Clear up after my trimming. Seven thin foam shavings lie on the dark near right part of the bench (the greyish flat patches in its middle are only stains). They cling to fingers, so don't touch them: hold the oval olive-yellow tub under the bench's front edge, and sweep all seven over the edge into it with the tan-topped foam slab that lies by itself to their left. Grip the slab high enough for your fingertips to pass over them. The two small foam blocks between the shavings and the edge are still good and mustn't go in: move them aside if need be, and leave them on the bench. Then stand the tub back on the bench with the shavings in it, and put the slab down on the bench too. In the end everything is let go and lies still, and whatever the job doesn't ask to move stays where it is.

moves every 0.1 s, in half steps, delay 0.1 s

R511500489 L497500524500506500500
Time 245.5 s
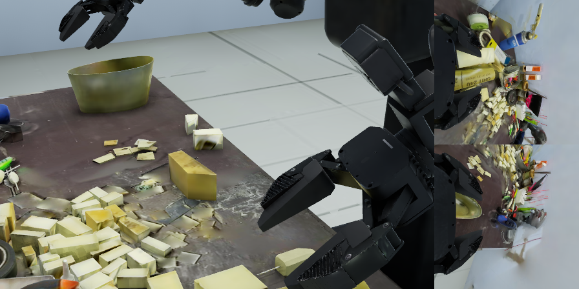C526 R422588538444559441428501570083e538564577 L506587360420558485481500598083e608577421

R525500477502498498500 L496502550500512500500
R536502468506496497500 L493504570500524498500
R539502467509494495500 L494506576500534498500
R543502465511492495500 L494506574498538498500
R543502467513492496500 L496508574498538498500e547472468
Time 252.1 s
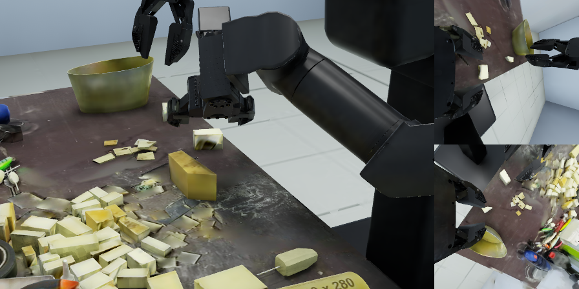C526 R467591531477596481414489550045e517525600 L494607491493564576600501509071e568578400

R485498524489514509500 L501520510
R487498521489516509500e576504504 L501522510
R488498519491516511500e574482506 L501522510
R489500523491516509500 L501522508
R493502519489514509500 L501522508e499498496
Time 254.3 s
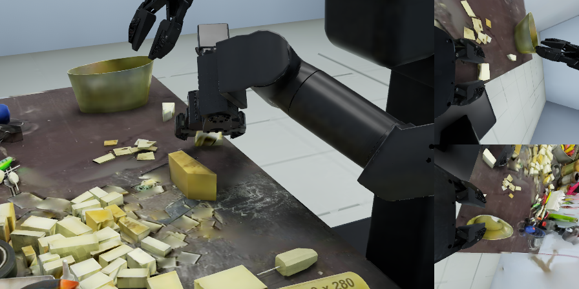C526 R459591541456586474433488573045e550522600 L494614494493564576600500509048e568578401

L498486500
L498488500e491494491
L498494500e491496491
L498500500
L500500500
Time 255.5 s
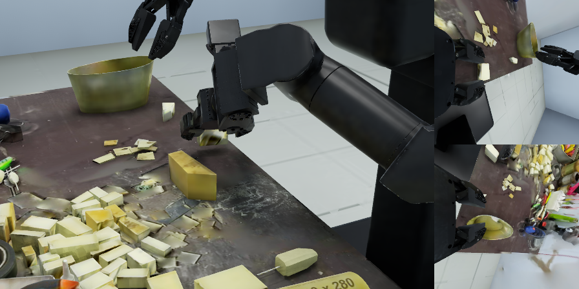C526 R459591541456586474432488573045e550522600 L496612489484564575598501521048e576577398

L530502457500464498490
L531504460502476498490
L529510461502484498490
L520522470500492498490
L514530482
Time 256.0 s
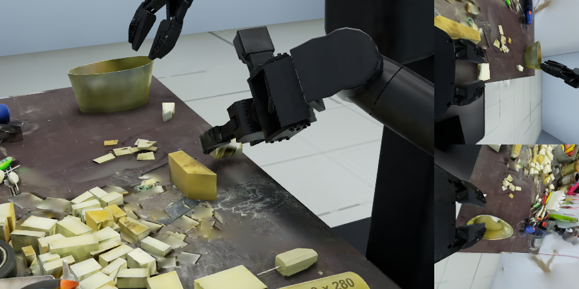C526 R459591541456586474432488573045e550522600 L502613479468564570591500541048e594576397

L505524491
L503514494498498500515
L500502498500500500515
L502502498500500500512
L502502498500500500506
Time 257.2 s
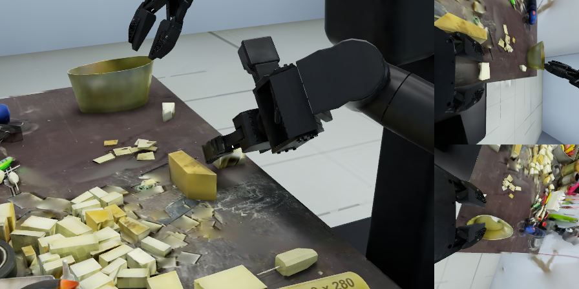C526 R459591541456586474432488573045e549522600 L504615477468564569591500542061e598575396

L498464504
L498478504
L498488504
L500496502
L500496502
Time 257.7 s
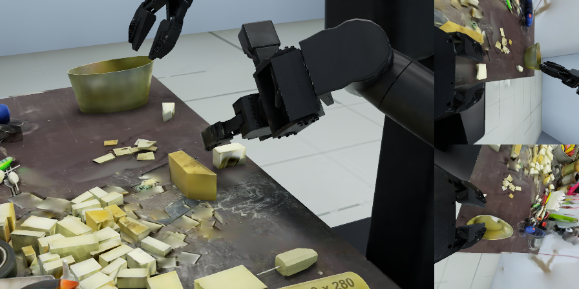C526 R459591541456586474432488573045e549522600 L503610477467564569591500542061e596575395

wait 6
L493484489
L487468476502500500500
L479462463504498502500
L477468457503496504500
L477474457503496504500
L481480459506496503500
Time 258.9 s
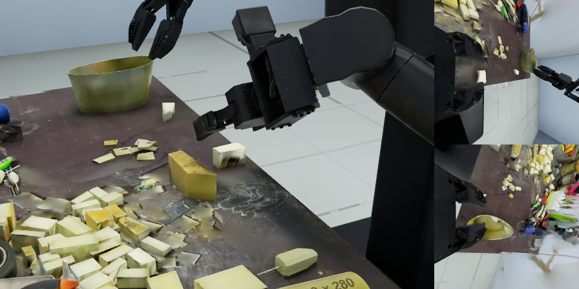C526 R459591541456586474432488573045e549522600 L500602471466561571590501543061e595574393

L481486459506496501500
L481492457506496501500
L481496459506496503500
L483500459504496502500
L487504464504496501500
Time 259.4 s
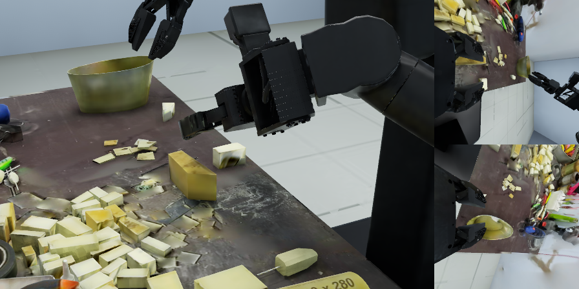C526 R459591541456586474432488573045e549522600 L495597462462556574589501545061e597573392

L486504466506496501500
L488506470506496501500
L489506472506496501500
L496504483
L496504485504498501500
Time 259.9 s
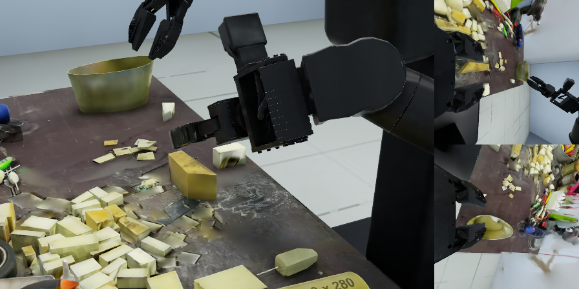C526 R459591541456586474432488573045e549522600 L491597455459552575588501547061e599572392

L496502487
L496506487504498501500
L495504489
L495504489504498501500
L495502489
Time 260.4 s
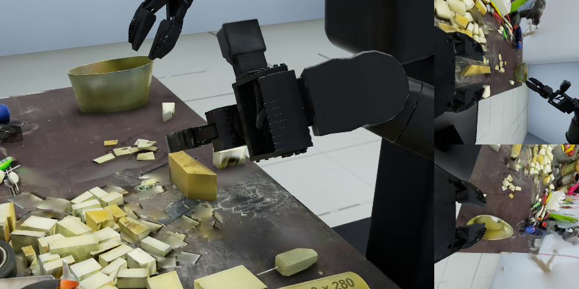C526 R459591541456586474432488573045e549522600 L490597452458549576588501548061e600572392

L497504490504498501500
L497504490
L499504494
L500504498
hold
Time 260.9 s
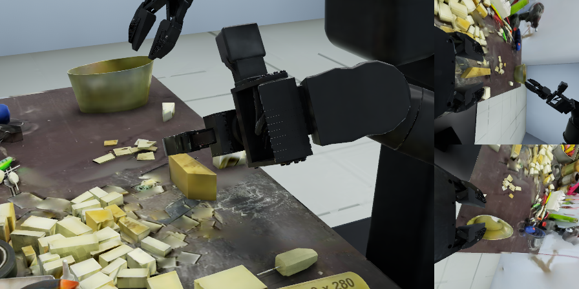C526 R459591541456586474432488573045e549522600 L489597450457547577588501548061e601572393

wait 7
R496512498500500500495 L495508505500492500495
R495524495500500500495 L492516513500484500495
R495536493 L493524521502486500495
R493540493 L495526522502492500500
R493542491500498498500 L491538519
R493542491 L491548519
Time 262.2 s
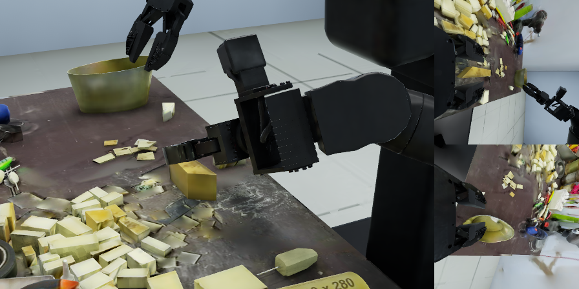C526 R457598540456586474432487572041e547522600 L487602453450546573583501556057e603574397

R495534491 L492546515
R497526494 L491536511
R497512496498498500460 L493518505498500500460
R498504498498498500460 L498504502498500500460
R500502500500500500468 L498498500500500500466
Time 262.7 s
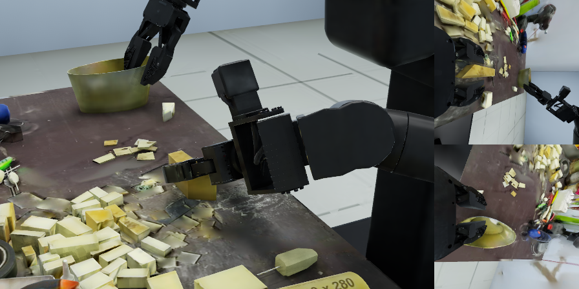C526 R456604538457586473431488572023e543523601 L486611456450547573583500556041e602575400

R500500502500500500487 L496498499500500502484
R502502500500500500495 L496498499500500502485
R502502500500500500495 L498498498500500500485
R502500500500502500495 L498498498500500500485
R502472500 L498474498
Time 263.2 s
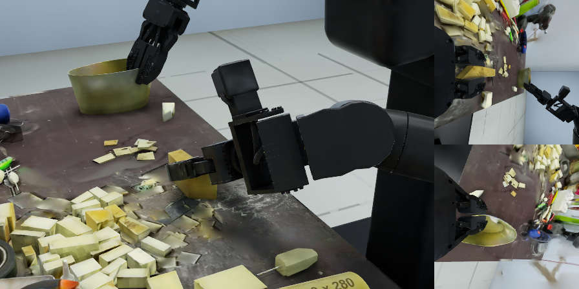C526 R456604538456586473431488572005e544523601 L486611456450547573583500556031e602575400

R502444500 L498450500
R492432501 L496438499
R492436501 L496446498
R494462501 L497468496
R490484503e496492501 L498486498
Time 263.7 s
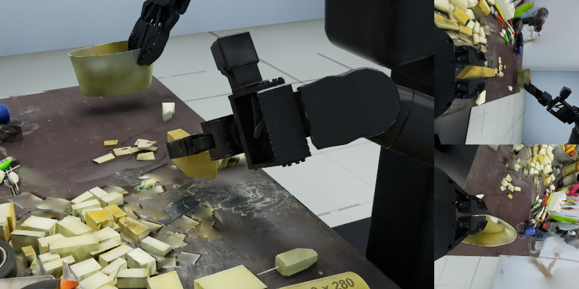C526 R457593538457586473432489572005e544523601 L485601457450547573583499557030e601575399

Re498492502
hold
hold
hold
R524500499500492500495 L486500502
R547500498500486500495 L473500507
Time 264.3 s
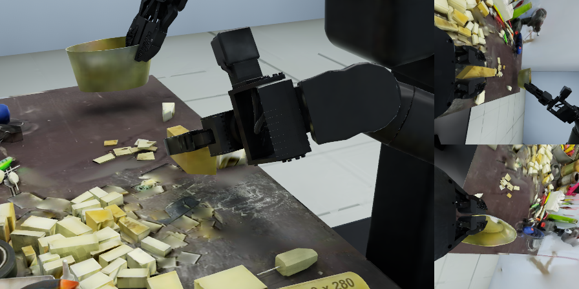C526 R456591538456586473431488571005e545521601 L485600456450547573583500556030e600575399

R569502495500476498495 L462500511500502500490
R571500493500466498495 L460498515
R577504494500462498495 L456498514500504500490
R579504496500462498495 L456498514
R583508495501462494495 L456500512500504502490
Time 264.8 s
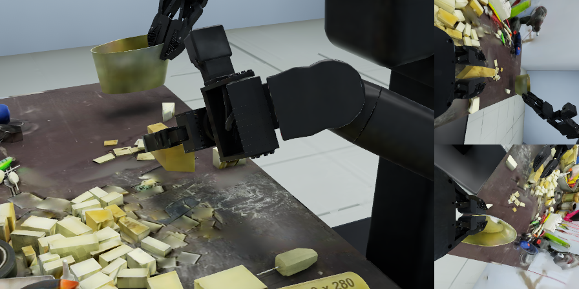C526 R471591538464585462415486550005e562507597 L476600459452547574584500555030e590578399

R579506496501462496495e532420474 L458500515
R575506500501462496495 L458500515500504500490
R576506504501464496495 L458498515
R572504501500464498495 L458498513500504500490
R572504501500464498495 L462500513
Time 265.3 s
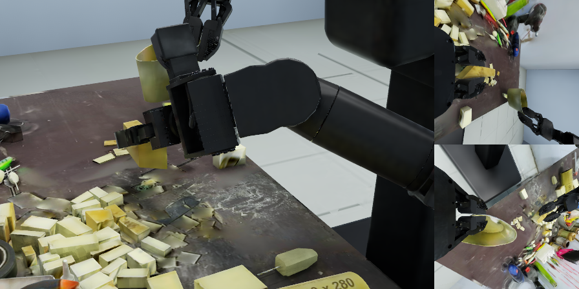C526 R489591536480586453402486517005e571490590 L466600462454547575585500553030e578579401

R573504499499462496495 L462498513500504500490
R570502501499462496495 L464498513
R568504501500464498495 L462498511500504502490
R569506499500466500495 L464500512e459490489
R568516493500476498495 L466500512500504500490e457486486
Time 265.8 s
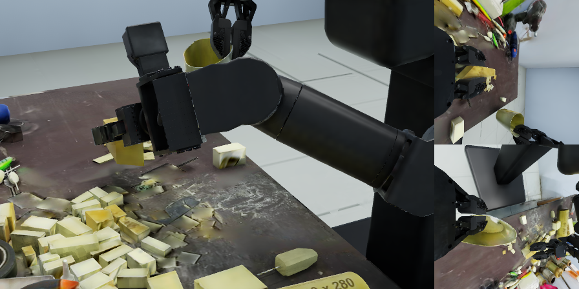C526 R507592536498586449402487483005e572484588 L457600465456546577587500550030e568578402

R562524490500486498495 L468500510
R551538478498488498495 L468500510500504500490
R542548469498486498495 L470498514
R527556465498480500495 L470498510500504500490
R517558466498474500495 L472498511e463482487
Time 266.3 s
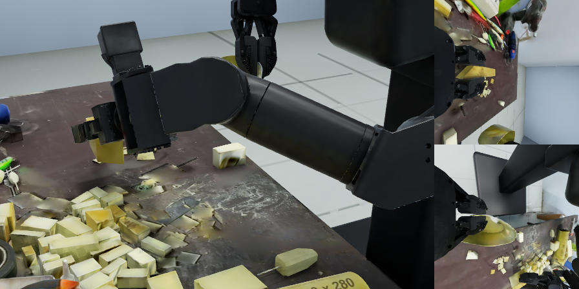C526 R520601532507586450407488466005e569486590 L449600467458546578588499548030e559576401

R510560467498472500495 L472498511500504502490e464480483
R508558469498472500495 L473502507498506502490
R508556471500474500495 L475502507
R508554473500474500495 L476498511500504500490
R507552477498482500495 L478502511
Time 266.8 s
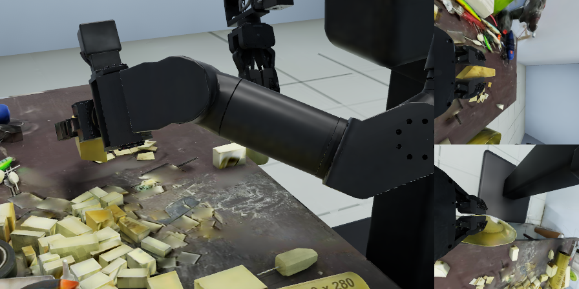C526 R523615525519586453418488444005e553501600 L443600469460546579589500545030e551572400

R505552480500492500495e456552510 L477504507e471482490
R503552490e469546504 L481508508e474482486
R501550492 L483512504
R498548498 L489518505
R498546500 L491516505
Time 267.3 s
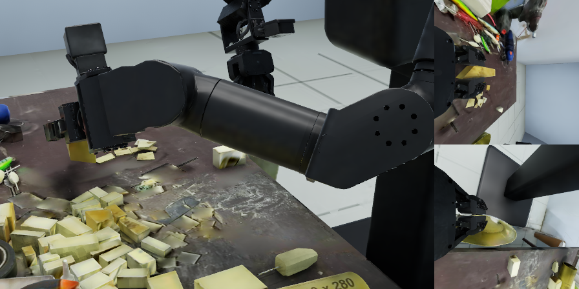C526 R523628521522586454421488440005e541512603 L439602471461546580590500544030e546569399

R498542500 L493516505e489490493
R498540500 L496516503e487488488
R492534497 L498518500
R487528494 L500518498
R479516491 L500514500
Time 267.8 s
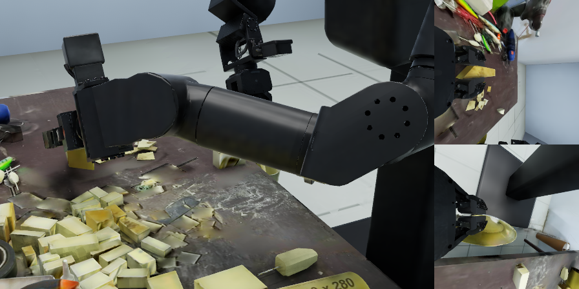C526 R523638521522586454421488439005e534518603 L438605472461546580590500544030e544568398

R477508489 L500512502
R483504492 L502512502e493492489
R487502494 L501510504e494490487
R487500494 L500510498
R487500494 L500508498
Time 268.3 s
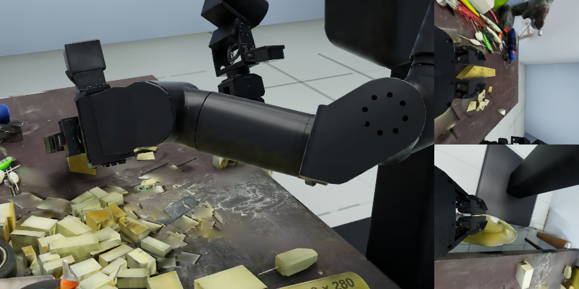C526 R519639519522586454421488440005e530521602 L438608472461546580590500544030e544567397

R489500494 L500508498
R491500495 L500508500
R488500496 L500508500
R490500497 L500508500e493490489
R490500497 L500508500e491490489
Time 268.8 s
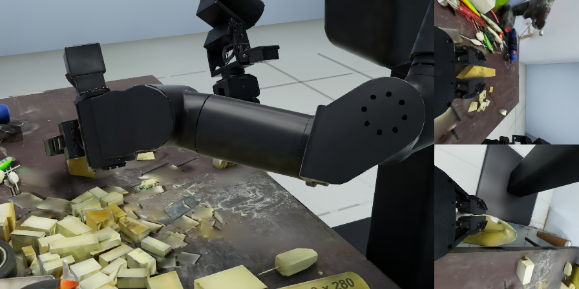C526 R516639518522586454421488440005e529522602 L438609472461546580590500544030e544567396

R492500497 L500508498
R496502499
hold
hold
hold
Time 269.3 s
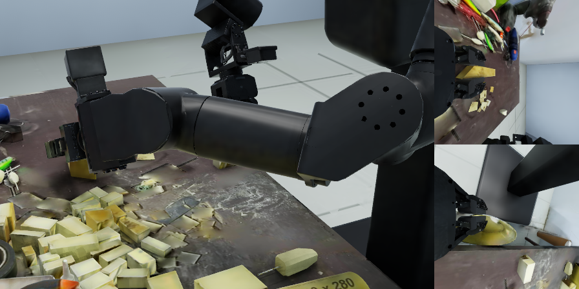C526 R515639517522586454421488440005e528523602 L438610472461546580590500544030e544566395

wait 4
L513506506
L525512511
L550514523
L563510528
L570504533
L571504531
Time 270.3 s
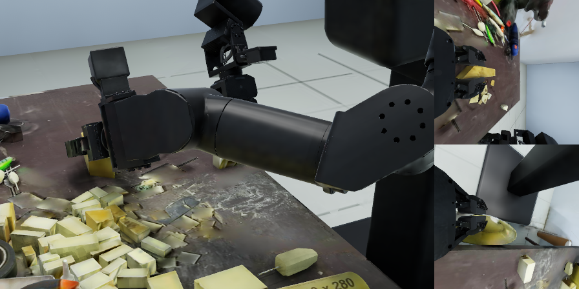C526 R515639517522586454421488440005e528523602 L446611476461546579590501544030e550569394

L571504531
L570504533
L572504534
L573504532
L571504531
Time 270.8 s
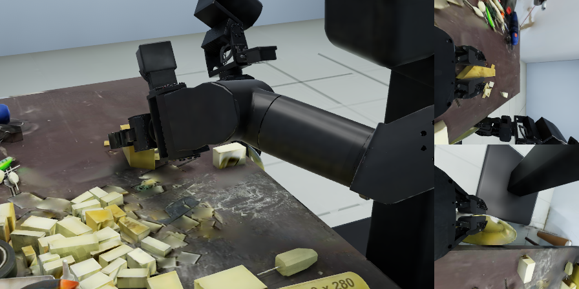C526 R515639517522586454421488440005e528523602 L463611484461546580590501544030e561572391

L571504531
L572504534
L572504534
L567504531
L559506526e541510509
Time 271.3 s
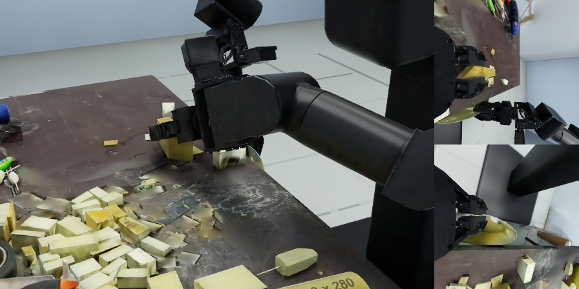C526 R515639517522586454421488440005e528523602 L478611491461546580590501544030e572574391

L552506521e539508511
L548504520
L544504518
L546504520
L546504520
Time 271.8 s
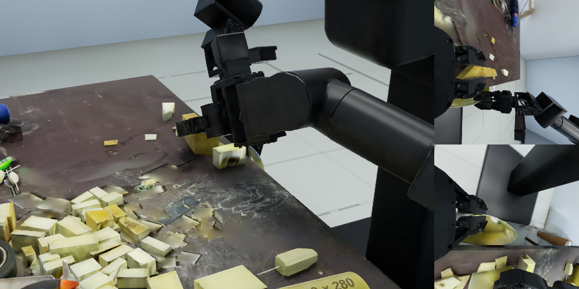C526 R515639517522586454421488440005e528523602 L489611496461546580590501544030e579575392

L546504520
L546504518
L548504518
L533476510
L518450500
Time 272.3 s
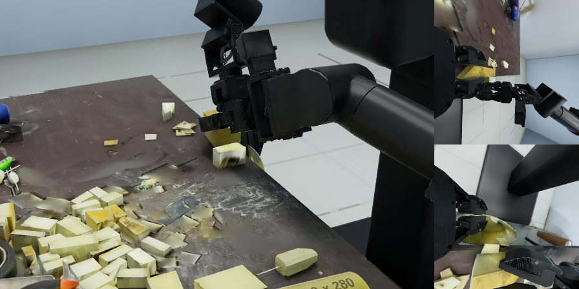C526 R515639517522586454421488440005e528523602 L499611501461546580590500544030e585575392

L503436494
L497442492e497504506
L497466494e501504508
L498484500
hold
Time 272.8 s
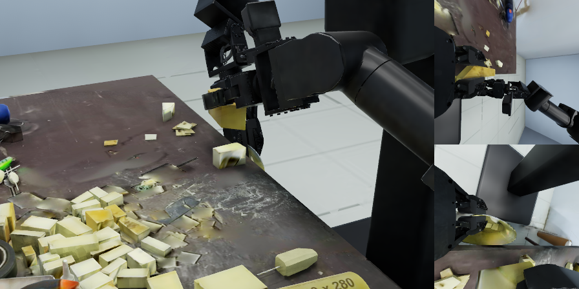C526 R515639517522586454421488440005e528523602 L500600500461546580590500544030e584575392

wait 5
R494500513 L476500497
R488500527 L452500494
R487500537 L431502489
R489500537 L425502488
R489502535 L423500488
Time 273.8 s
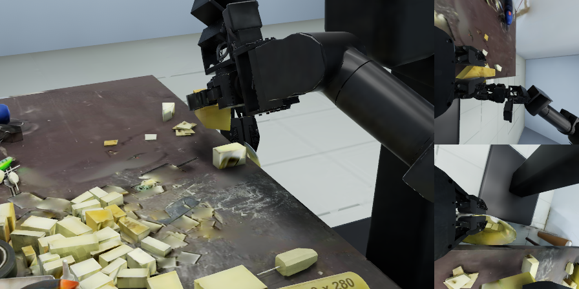C526 R513639522522586454422488439005e529521602 L492600499462546580590500543030e579576394

R490502531 L425498488
R490500529 L425498488
R490500527 L425500488
R493502523 L423500488
R495500522 L425500488
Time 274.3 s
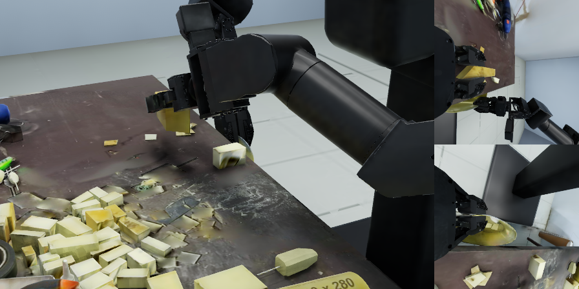C526 R510639529522586454421488439005e530519603 L474600497462546580590500543030e566576398

R496500518 L425498488
R496500518 L425498488
R496500514 L425498488
R498500512 L425498488
R499500508 L425498488
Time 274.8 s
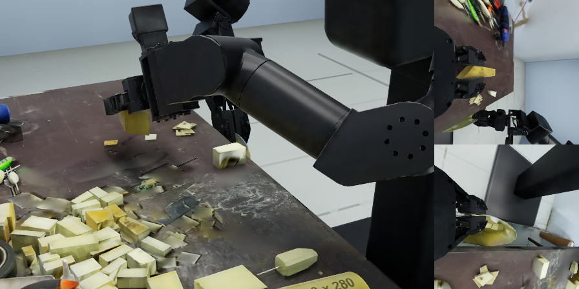C526 R509639532522586454421488439005e530518603 L456600495462546580590500543030e553573401

R501500504 L425498488
L427506489
L431512489e443468507
L455532492e462476501
L476548495
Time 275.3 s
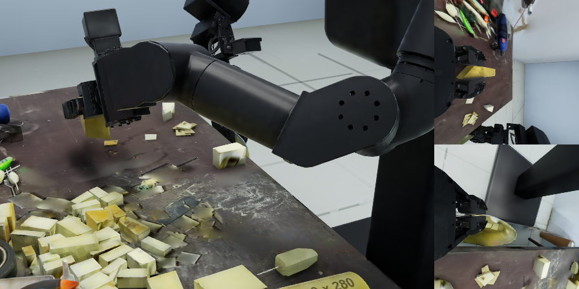C526 R509639533522586454421488439005e530518603 L439602493461546580590500544030e541569405

L503556504
L515550508
L540532519
L557514526e529512482
L567504531e533512476
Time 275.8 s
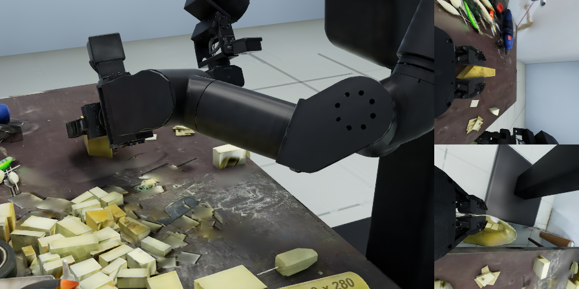C526 R509639533522586454421488439005e530518603 L442611495461546580590500544030e543570405

L569506529
L571504531
L571504531
L569504529
L567506529
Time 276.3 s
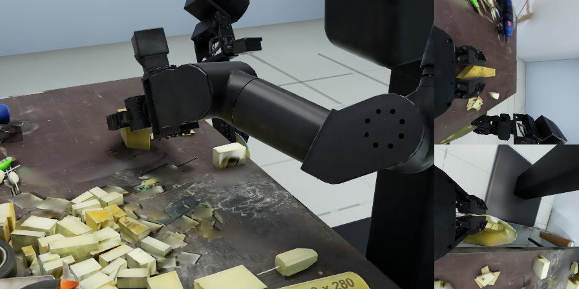C526 R509639533522586454421488440005e530518603 L459611503461546580590500544030e552573402

L567506529
L569506531
L569506531
L569506529
L559506524
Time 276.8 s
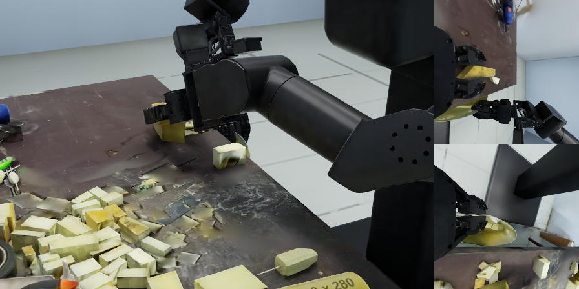C526 R509639533522586454421488440005e530518603 L474611510461546580590501544030e561576402

L552506521
L544506518
L544506518
L544506518
L544506518
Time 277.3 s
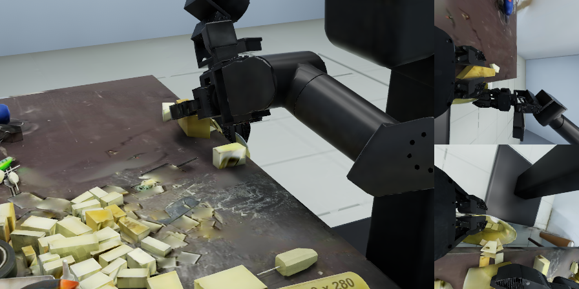C526 R509639533522586454421488440005e530518603 L485611515461546580590500544030e567578402

L541498511
L536490503
L524476489
L515470480
L507470479
